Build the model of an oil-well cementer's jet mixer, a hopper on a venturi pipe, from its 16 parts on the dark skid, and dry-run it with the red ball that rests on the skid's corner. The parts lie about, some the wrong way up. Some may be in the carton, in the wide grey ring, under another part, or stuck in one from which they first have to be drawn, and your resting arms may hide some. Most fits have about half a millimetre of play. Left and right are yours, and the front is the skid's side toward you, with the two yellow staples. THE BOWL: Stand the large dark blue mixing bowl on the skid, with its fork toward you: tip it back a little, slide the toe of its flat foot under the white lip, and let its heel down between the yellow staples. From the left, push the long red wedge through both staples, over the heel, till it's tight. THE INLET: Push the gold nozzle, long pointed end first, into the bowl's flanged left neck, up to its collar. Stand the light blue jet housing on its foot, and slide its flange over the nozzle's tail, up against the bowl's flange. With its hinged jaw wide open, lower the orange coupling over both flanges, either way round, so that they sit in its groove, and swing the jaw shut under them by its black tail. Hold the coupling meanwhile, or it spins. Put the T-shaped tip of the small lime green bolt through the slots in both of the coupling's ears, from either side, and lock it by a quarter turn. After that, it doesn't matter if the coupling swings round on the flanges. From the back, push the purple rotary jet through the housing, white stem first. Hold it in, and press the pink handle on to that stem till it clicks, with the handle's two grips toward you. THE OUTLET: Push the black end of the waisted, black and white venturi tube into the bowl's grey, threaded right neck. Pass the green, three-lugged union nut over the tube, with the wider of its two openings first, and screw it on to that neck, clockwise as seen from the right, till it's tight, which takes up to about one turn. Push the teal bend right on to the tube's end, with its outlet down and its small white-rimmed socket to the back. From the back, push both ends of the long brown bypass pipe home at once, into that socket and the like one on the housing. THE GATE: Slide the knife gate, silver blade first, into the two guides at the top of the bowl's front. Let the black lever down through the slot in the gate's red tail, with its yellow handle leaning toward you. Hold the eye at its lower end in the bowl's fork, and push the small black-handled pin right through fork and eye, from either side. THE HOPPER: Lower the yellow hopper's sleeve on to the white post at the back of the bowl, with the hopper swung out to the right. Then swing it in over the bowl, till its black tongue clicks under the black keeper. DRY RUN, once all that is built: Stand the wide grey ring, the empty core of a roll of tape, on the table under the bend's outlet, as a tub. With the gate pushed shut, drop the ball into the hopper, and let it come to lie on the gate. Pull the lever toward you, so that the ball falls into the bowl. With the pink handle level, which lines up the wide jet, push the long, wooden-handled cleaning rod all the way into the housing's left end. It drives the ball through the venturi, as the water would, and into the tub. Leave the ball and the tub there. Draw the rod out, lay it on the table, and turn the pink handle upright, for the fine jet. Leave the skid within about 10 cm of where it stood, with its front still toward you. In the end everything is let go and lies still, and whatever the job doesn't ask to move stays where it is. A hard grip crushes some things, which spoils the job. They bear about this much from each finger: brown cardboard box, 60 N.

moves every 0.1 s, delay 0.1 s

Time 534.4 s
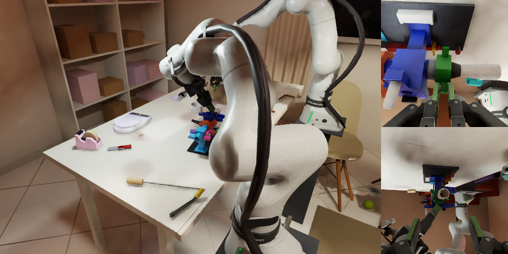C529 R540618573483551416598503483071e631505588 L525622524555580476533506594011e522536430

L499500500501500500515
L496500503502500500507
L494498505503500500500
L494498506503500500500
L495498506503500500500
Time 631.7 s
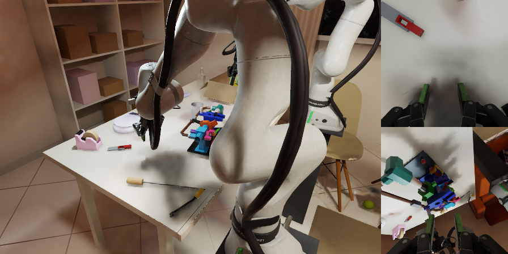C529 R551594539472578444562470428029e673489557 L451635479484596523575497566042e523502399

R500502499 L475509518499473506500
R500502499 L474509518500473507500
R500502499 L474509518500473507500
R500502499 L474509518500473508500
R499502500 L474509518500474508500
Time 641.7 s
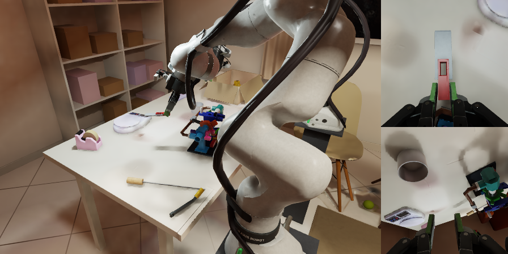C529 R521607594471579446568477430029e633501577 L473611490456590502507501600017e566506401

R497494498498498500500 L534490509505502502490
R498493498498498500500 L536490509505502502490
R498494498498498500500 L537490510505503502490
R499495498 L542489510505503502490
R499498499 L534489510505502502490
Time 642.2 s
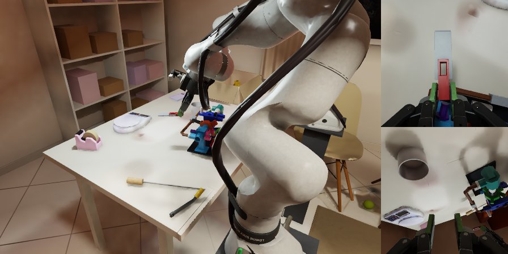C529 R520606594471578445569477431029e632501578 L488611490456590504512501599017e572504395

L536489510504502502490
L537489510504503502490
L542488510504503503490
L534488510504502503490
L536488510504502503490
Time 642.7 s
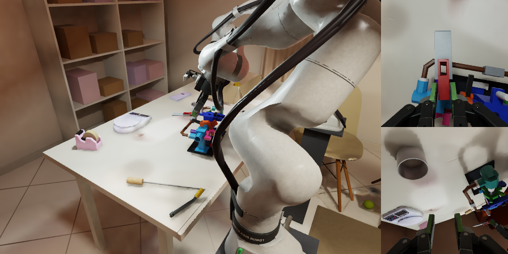C529 R520606594472578444569476432029e632502578 L503611490457590507518501598017e577504388

L536487510504502504490
L541486510504503504490
L533486510505502504490
L534485511505502505490
L535485511505502505490e527512483
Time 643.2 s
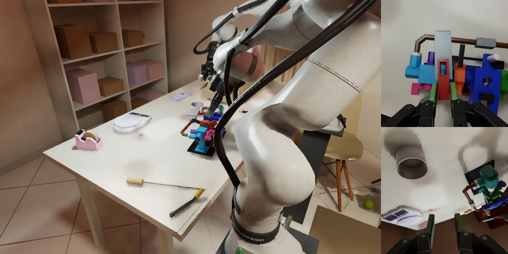C529 R520606594472578444569476432029e632502579 L518612490457590510523501597017e581504382

L541485511505502505490
L534485511505501504490
L537485512505501504490
L539485513506501504490
L545485514506502503490
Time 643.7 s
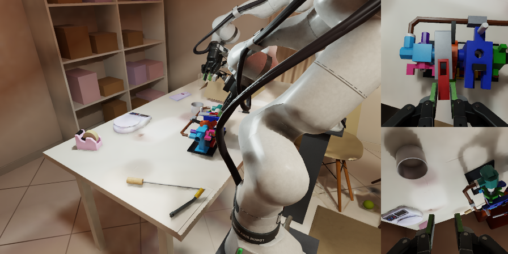C529 R520606594472578444569476432029e632502579 L531612490456589511528502596017e585505377

L539484515506501502490
L541488516506501502490
L544493516506501502490
L549497516505501502490
L541497516505501502490
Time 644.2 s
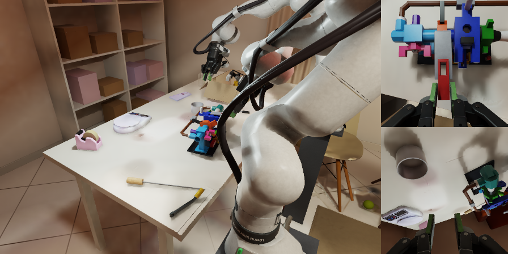C529 R520606594472578444569476432029e632502579 L545612490455588514533502594017e589506373

L537503516505500502490
L531507516506499501490
L528511515506498501490
L524510517506498501490
L521508519506499501490
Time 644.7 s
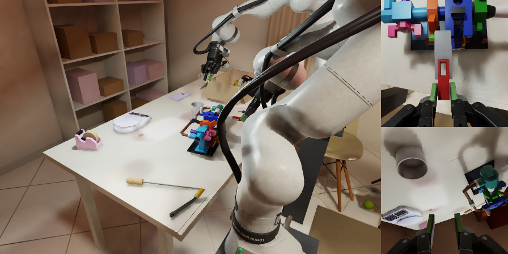C529 R520606594472578444569476432029e632502579 L556618489454588515535503593017e593509372

L518505520506499501490
L515502521506499500490e509511508
L511501522507499500490e507509509
L507501523507499500490
L505502523506499500490
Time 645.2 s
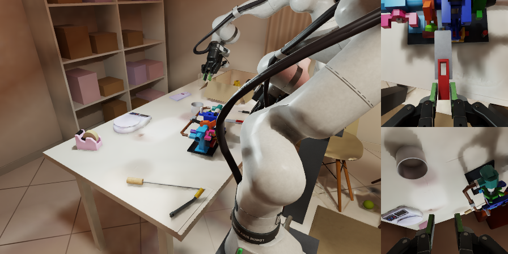C529 R520606594472578444569476432029e632502579 L560622489454587514536503593017e595511374

L504502523506499500490
L504502524506499500490
L505499523506499500490
L506497522506499500490
L507495520506499501490
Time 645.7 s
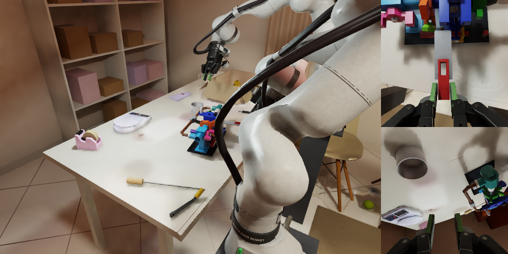C529 R520606594472578444569476432029e632502579 L559624490454588514535503593017e595512376

L507495520507499501490
L507495519506499501490e505506504
L506495519506500501490e505506504
L505495516505500501490
L502496511504500501490
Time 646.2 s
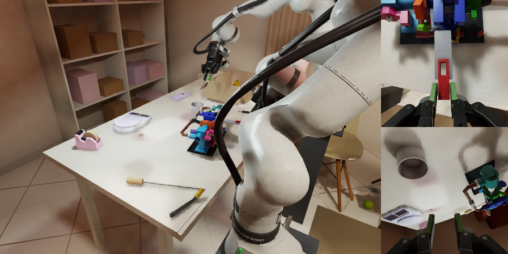C529 R520606594472578444569476432029e632502579 L560624493454587517535500594017e595512377

L500498506
L499499502
hold
hold
hold
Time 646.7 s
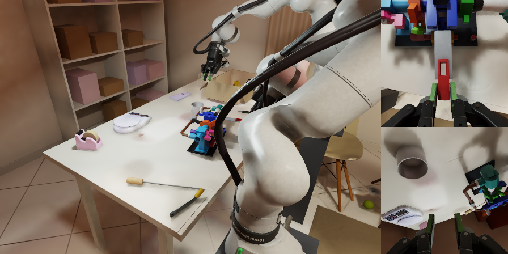C529 R520606594472578444569476432029e632502579 L560623496453586519535498594017e596514377

hold
L499500498
L497501498502502500490
L497501498
L496501496
L495501495
L495500496e492493501
L494500497e492493501
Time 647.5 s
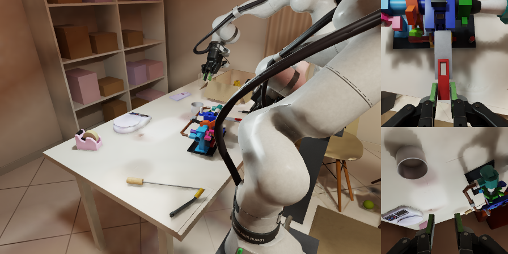C529 R520606594472578444569476432029e632501578 L559623497453586522536496593017e596514377

L493500497
L493500497
L491500498
L491500498
L491500498
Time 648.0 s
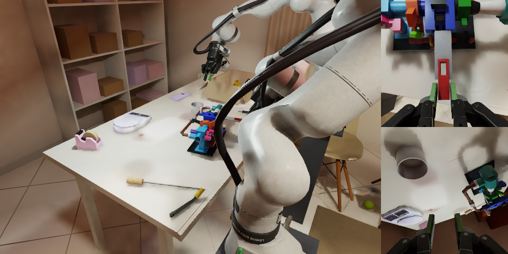C529 R520606594472578444569476432029e632501578 L559623497453585522537496593017e596513377

L492501497
L492501497
L492501497
L492501498
L492501498
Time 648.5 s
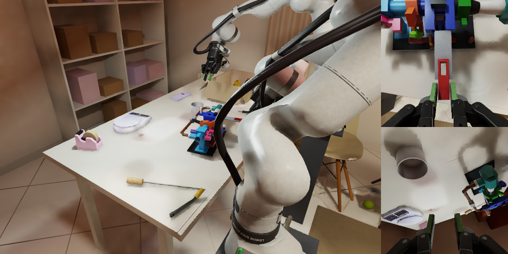C529 R520606594472578444569476432029e632501578 L559623497453586522537496593017e595513378

L492501498
L492501498
L495500498
L499500499
L501500498500499500490
L502501497
L502501495
L501502493e495495499
L501502494e494494499
L501502494
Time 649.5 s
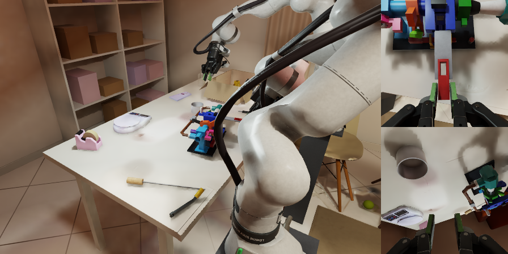C529 R520606594472578444569476432029e632501578 L559623497453585522536496593017e595512378

L500502495
L498502496
L497502496
L495502497
L493502498
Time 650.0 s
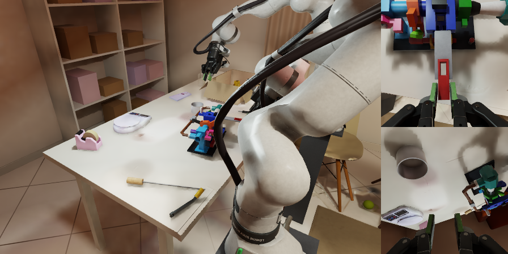C529 R520606594472578444569476432029e632501578 L559623496453585523536496593017e594512378

L491502498
L491502498
L491502498
L491502498
L491502498
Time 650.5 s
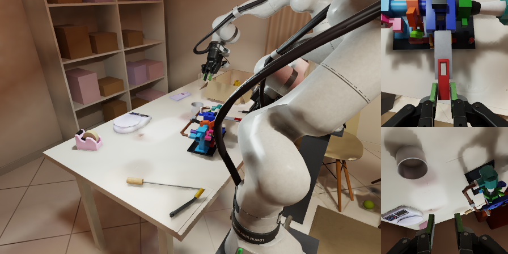C529 R520606594472578444569476432029e632501578 L559623497453586522536495593017e593511378

L491502498
L491502498
L491502498
L491502498
L495501498
L498500498
L500501498
L502501497
L502502496
L502503495
L501503495e494495501
L501503495e493494501
L500503496
L498502496
L497502497
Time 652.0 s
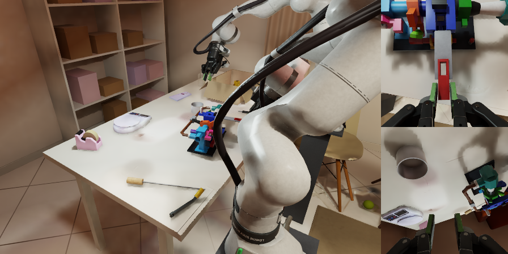C529 R520606594472578444569476432029e632501578 L559623496452585523536496593017e593511378

L495502498
L493502498
L491502499
L491502498
L491502498
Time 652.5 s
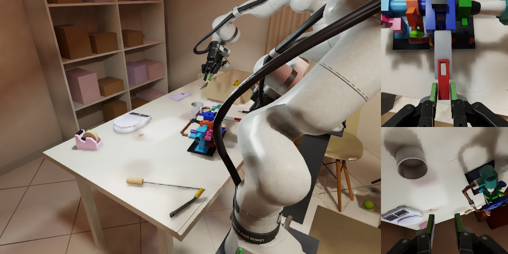C529 R520606594472578444569476432029e632501578 L559623497453585523536495593017e592510379

L491502498
L491502498
L491502498
L491502498
L491502498
L491502498
L493502497
L495502497499499500490
L496503496
L497503496
L496503496
L494503496e494496503
L493503497e493496504
L493503497
L493502497
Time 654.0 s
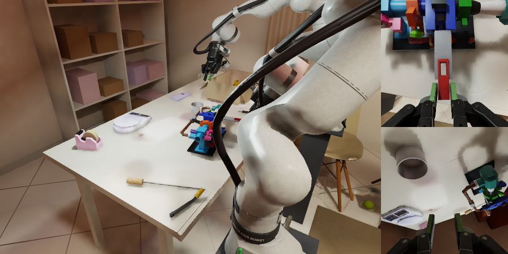C529 R520606594472578444569476432029e632501578 L559623497453585523536495593017e591510379

L493502497
L493502497
L493502497
L493502497
L493502497
L493502497
L493502497
L493502497
L493502497
L493502497
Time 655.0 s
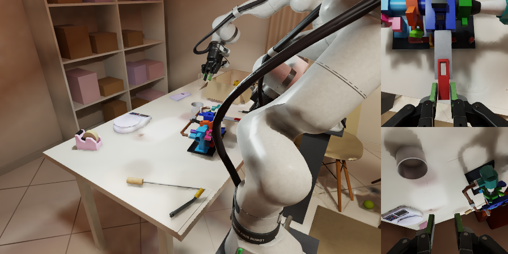C529 R520606594472578444569476432029e632501578 L559623497454586522536495593017e590509379

L494501498
L496499499
L496499499
L496498500
L495498500
L494498501
L493497501
L492497501
L492497501
L492498501
L492498501
L492498501
L492498501
L492498501
L492498501
L492498501
L493499500
L494500498
L495501497499500500490
L496501495
L496502495
L495502495
L495502494
L495502494
L494502495e493495501
L493502495e492495501
L493502496
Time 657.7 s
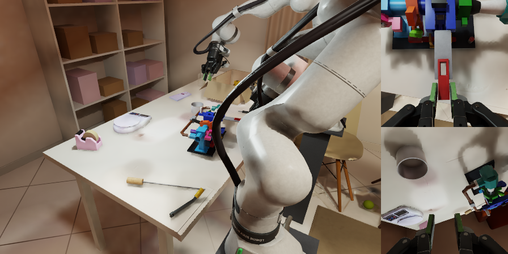C529 R520606594472578444569476432029e632501578 L559623496454586523536495593017e589508379

L492502497
L492502497
L491502498
L491502498
L491502498
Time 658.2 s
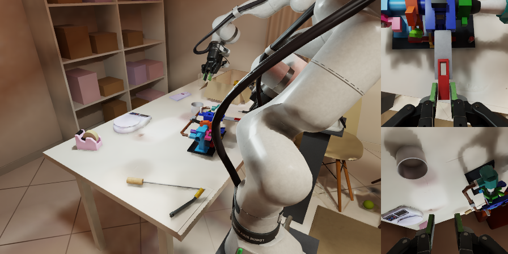C529 R520606594472578444569476432029e632501578 L559623496455586523537495593017e588507380

L491502498
L491502498
L491502498
L491502498
L491502498
L491502498
L494502496
L497503495
L500503493
L502503492
L503503493
L504501494
L505501495e497497498
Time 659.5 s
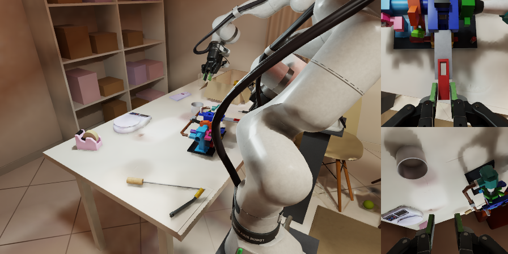C529 R520606594472578444569476432029e632501578 L558624496455586522536495593017e587507380

L504501495e496497498
L505502494
L503502495
L502502496
L500502496
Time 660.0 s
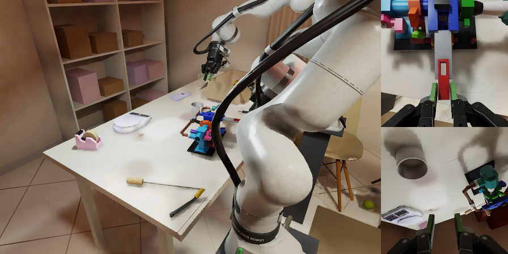C529 R520606594472578444569476432029e632501578 L558623496454586522536495593017e587507380

L499502497
L497502497
L496502497
L496502497
L496502497
L496503497
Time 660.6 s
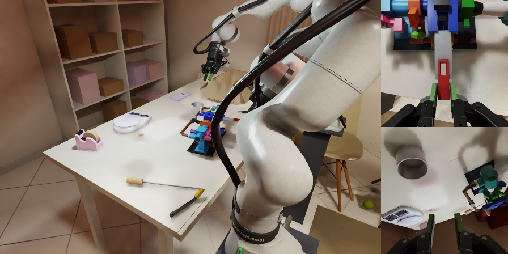C529 R520606594472578444569476432029e632501578 L558623496454586522536495593017e586507380

L496503497
L496503497
L496502497
L496502497
L496502497
L494502498
L492502499
L490502500
L487502501
L485502502
L482501503
L481500504
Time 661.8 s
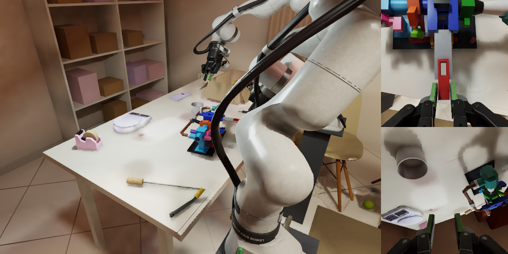C529 R520606594472578444569476432029e632501578 L558624496456587522536494593017e585506381

L478500505
L475499506
L473498507
L471498508
L468497509499500503490
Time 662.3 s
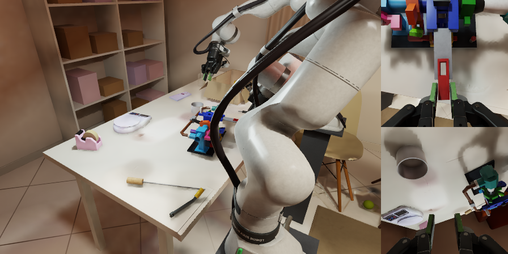C529 R520606594472578444569476432029e632501578 L558624496457588522535494593017e584505382

L466496509499500503490
L464496510499500504490
L463496510499500504490
L500500500500500500490
L500500500
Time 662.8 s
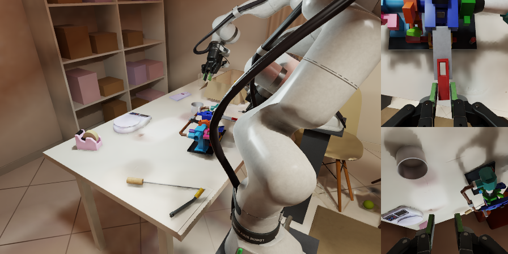C529 R520606594472578444569476432029e632501578 L556624498459588522535493593018e583505383

hold
hold
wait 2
L500497500500499498490
L501496500499498496490
L501495501499497495490
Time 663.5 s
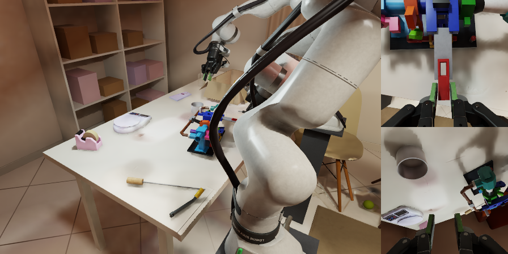C529 R520606594472578444569476432029e632501578 L556625498459589522535493593018e582505383

L502495500498497495490
L501495500498498496490
L501496500498499496490
L499497500498499497490
L497497501498500498490
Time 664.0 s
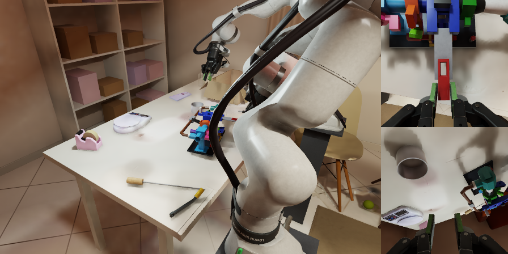C529 R520606594472578444569476432029e632501578 L556624498462590522533491594018e581504383

L496498501
L494498501
L492498502
L490498502
L490499502
L490499502
L490499502
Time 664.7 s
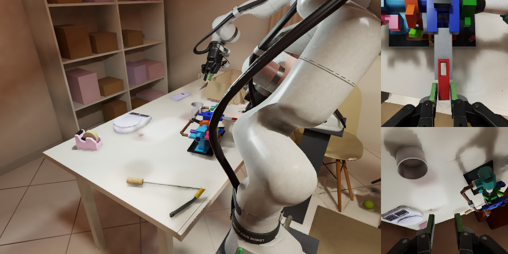C529 R520606594472578444569476432029e632501578 L556624498463590522533491594018e580504383

L490499502
L490499502
L490499502
L490499502
L490499502
L492499501497500500490
L494499501495500501490
L496499500494500501490
L498499500493500502490
L501499499493501502490
L504500499493501502490
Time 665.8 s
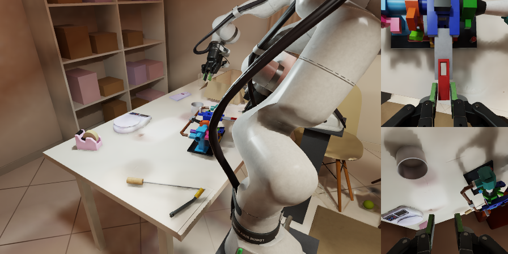C529 R520606594472578444569476432029e632501578 L556623498462590520533493594018e580504384

L504501499494501502490
L504501499495501501490
L504502499495501501490
L504502499496501501490
L503502499496501501490
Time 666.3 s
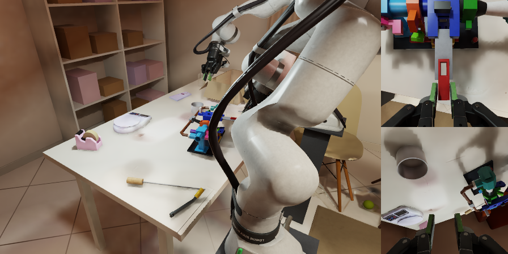C529 R520606594472578444569476432029e632501578 L555623498461591517533496594018e580504385

L501502499497501501490
L499503500
L497503500
L496502500
L494502501
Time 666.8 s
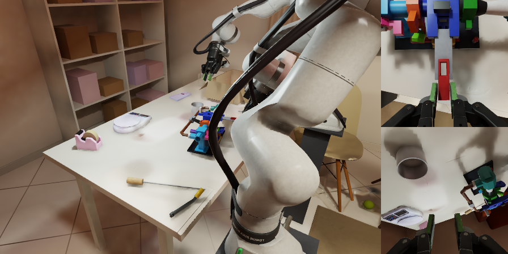C529 R520606594472578444569476432029e632501578 L555623498460590516533498594017e580504385

L494502501
L494502501
L494502501
L495502500
L495502500
L495502500
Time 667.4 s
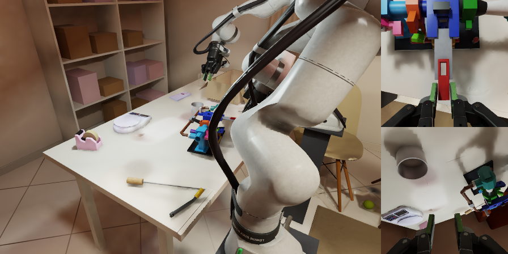C529 R520606594472578444569476432029e632501578 L555623498461591516534498594017e580504386

L495502500
L495502500
L496502500
L493502501
L490502502
L488501503499500502490
L485501504
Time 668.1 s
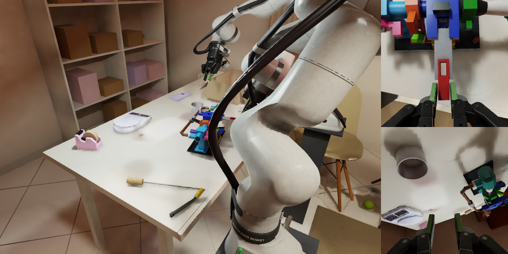C529 R520606594472578444569476432029e632501578 L554623499461591515534499594017e580504386

L486501504
L484501505
L483500505
L482500505
L482500506
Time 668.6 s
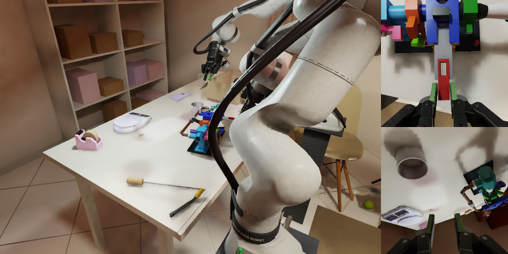C529 R520606594472578444569476432029e632501578 L552623499461591515534499594018e580505387

L482500506
L483500505
L484500505
L484500505
L483500506
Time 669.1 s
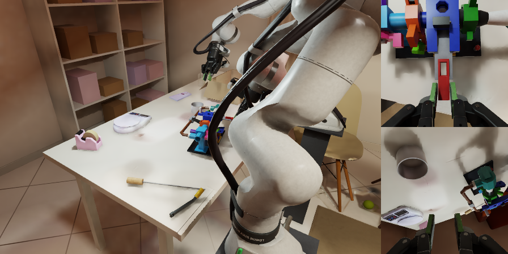C529 R520606594472578444569476432029e632501578 L549623500460591514534500594017e579505388

L482500506
L481500506
L482500506
L482500506
L481499506
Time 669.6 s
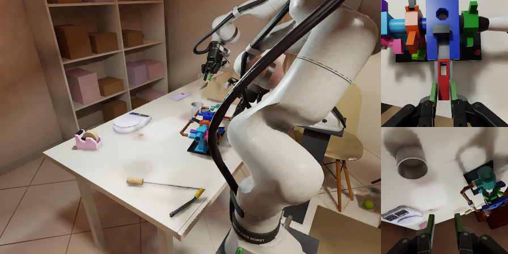C529 R520606594472578444569476432029e632501578 L546623502460591514534500594017e579505390

L482499506
L482499506
L482499506
L482499506
L482499506
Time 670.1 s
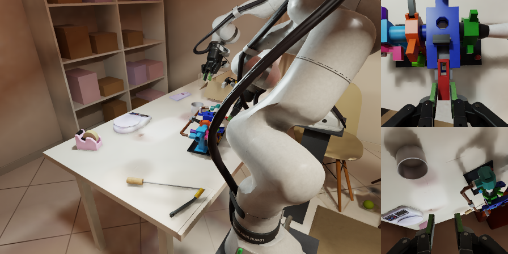C529 R520606594472578444569476432029e632501578 L543623503460591514534501594018e578506391

L482499506
L484499505
L487499504
L490499503
L493499502
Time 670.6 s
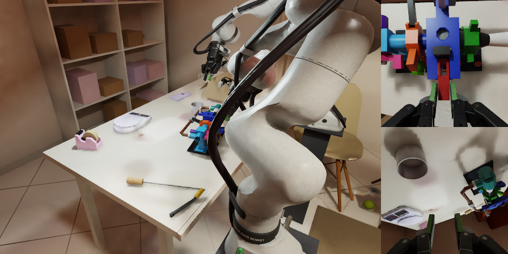C529 R520606594472578444569476432029e632501578 L540623504460590514534500594018e577506393

L493499502
L494499502
L494499502
L494499502
L494499502
L496499501
L499499500500499500490
L499499500500499500515
L499499500500499500515
L499499500500500500515
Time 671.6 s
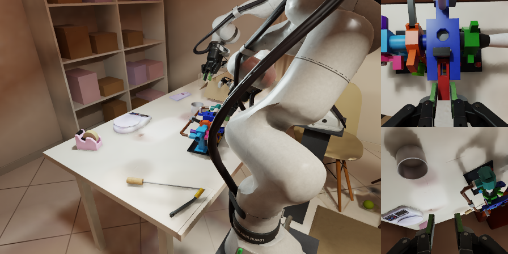C529 R520606594472578444569476432029e632501578 L539623504460590514533501594021e577506393

L501498501501500500507
L504498502
L505498502
L505498502
L504498501
L503499501
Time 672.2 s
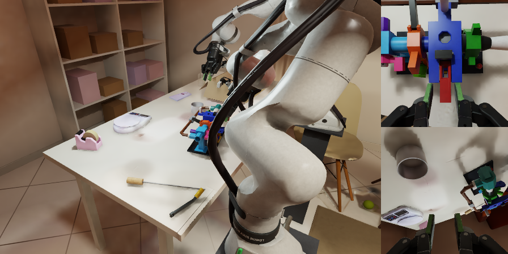C529 R520606594472578444569476432029e632501578 L538623504459590513533501594032e577506393

hold
hold
L502493499
L505486498
L511474495
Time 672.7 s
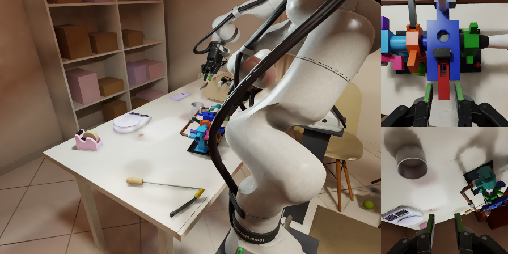C529 R520606594472578444569476432029e632501578 L539622505459590514533500594032e578506392

L517465491
L517467490
R506503500503495502511 L506482478496494501500
R512507499506490504511 L494499466495488502500
R517510499508487505509 L485510459494485503500
